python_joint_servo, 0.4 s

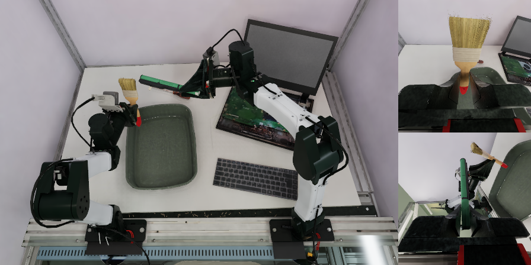R joints 28 108 93 -1 -57 71, 348 64 319, 6 99 -16, 9 -16 -98, 18. L joints 1 82 26 53 13 -10, 405 269 169, 98 -21 -5, -20 -96 19, 23. Camera -181 -3 958, 51 3 -86, 0 -100 -3
right.servo_j([0.487, 1.888, 1.615, -0.015, -1.002, 1.236])
right.gripper.move(0.018)
left.servo_j([0.012, 1.440, 0.449, 0.925, 0.224, -0.173])
left.gripper.move(0.023)

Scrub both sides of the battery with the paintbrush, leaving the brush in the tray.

right.servo_j([0.444, 1.559, 1.209, 0.040, -0.752, 0.765])
right.gripper.move(0.000)
left.servo_j([-0.051, 1.249, 0.582, 0.220, 0.183, -0.148])
left.gripper.move(0.000)
